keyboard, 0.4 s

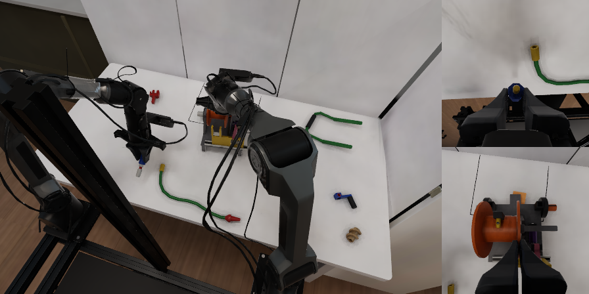R 16 625 581, 7 87 49, 99 0 -15, 3. L -245 711 459, -5 96 -28, 94 -4 -33, 20. Camera 799, 0 82 57, 100 0 0

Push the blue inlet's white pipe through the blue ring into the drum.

R> x3 L> d21 r4 w15 k2 q16 l2 x20
